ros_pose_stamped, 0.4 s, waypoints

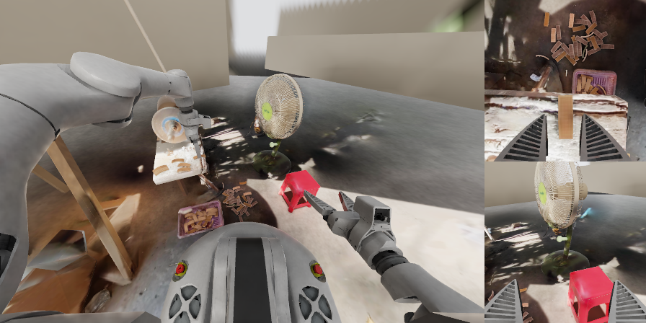R 341 -275 554, 93 -2 -38, -3 -100 -1, 119. L 643 271 505, 0 0 -100, -94 -35 0, 45. Base. Camera 46 25 979, 74 0 -67, 0 -100 0
right_pose: {position: {x: 0.3413, y: -0.2752, z: 0.5544}, orientation: {x: 0.829, y: -0.015, z: 0.559, w: 0.001}}
right_gripper: {position: 0.1189}
left_pose: {position: {x: 0.6432, y: 0.2708, z: 0.5054}, orientation: {x: -0.821, y: 0.571, z: 0.001, w: 0.002}}
left_gripper: {position: 0.0448}
base: {forward: 0.0000, left: 0.0000, turn_left: 0.000}

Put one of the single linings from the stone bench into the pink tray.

left_pose: {position: {x: 0.6417, y: 0.2708, z: 0.4934}, orientation: {x: -0.821, y: 0.570, z: 0.002, w: 0.000}}
left_gripper: {position: 0.0469}
